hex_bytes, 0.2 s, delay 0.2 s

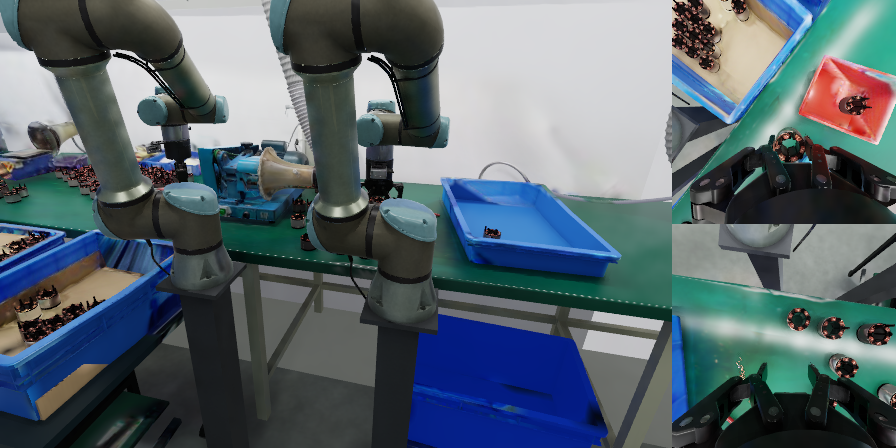R 122 428 1060, 0 100 0, -99 0 12, 68. L -483 400 1180, 0 100 0, -39 0 92, 49. Camera 519, 0 40 92, 100 0 0

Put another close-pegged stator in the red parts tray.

7BD9EF8338008008003BD90D98081F8007FDA6793D
